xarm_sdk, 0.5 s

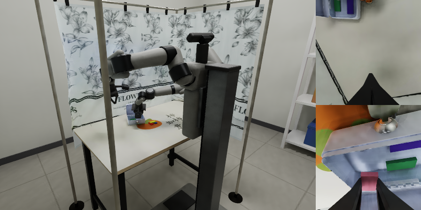R 480 56 49, 31 -24 -92, 64 77 1, 19. L 433 277 215, 11 -23 -97, -90 39 -19, 0. Camera -625 811 618, 72 -61 -34, -65 -76 0
right.set_servo_cartesian([480.2, 56.5, 48.7, 179.2, 22.8, 140.1])
right.set_gripper_position(181)
left.set_servo_cartesian([433.1, 276.7, 215.1, -168.9, -9.5, -115.0])
left.set_gripper_position(0)

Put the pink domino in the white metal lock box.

right.set_servo_cartesian([477.3, 59.2, 23.8, 179.5, 22.8, 140.6])
right.set_gripper_position(299)
left.set_servo_cartesian([433.1, 276.6, 214.9, -168.9, -9.5, -115.0])
